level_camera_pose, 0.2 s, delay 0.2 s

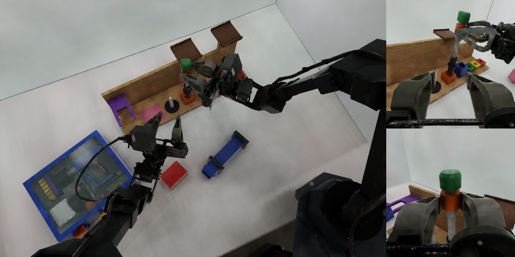R -23 579 388, -90 1 43, 43 3 90, 26. L -71 614 263, 25 19 95, 96 -18 -22, 48. Camera 763, -1 94 35, 100 1 0
R494645347410501543543503590026 L482654316525519595596482478048

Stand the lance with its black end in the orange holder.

R494644347410500543543504590000 L483653318528510596596490473048
